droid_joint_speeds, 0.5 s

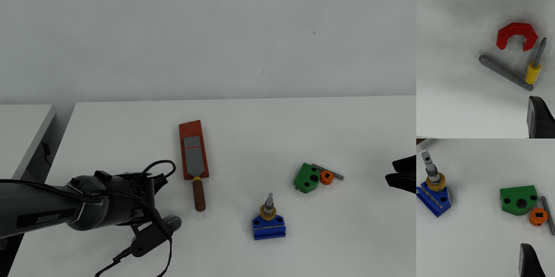R joints -22 83 -42 63 55 -112, 313 -258 161, 50 58 -64, 76 -65 0, 27. L joints -32 104 -50 60 37 64, 354 206 49, 49 31 -82, -55 83 -1, 15. Camera 25 29 580, 67 2 -74, -2 -100 -5

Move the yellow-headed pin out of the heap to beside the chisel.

[0.00, 0.00, 0.00, 0.00, 0.00, 0.00, 0.74, 0.01, 0.13, -0.02, 0.14, -0.06, -0.16, 0.85]
